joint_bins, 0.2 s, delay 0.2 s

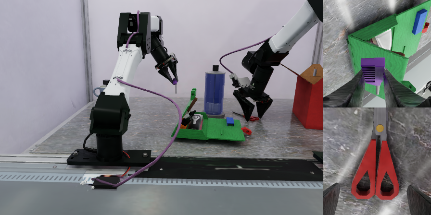R joints 20 112 71 -28 -2 -9, 372 -165 17, 32 17 -93, 50 -86 2, 66. L joints -9 141 144 -94 35 1, 406 143 150, -11 -57 -82, -14 -80 58, 17. Camera -551 157 300, 96 4 -26, 4 -100 0

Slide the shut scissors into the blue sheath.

128 128 128 128 128 128 195 128 128 128 128 128 128 0
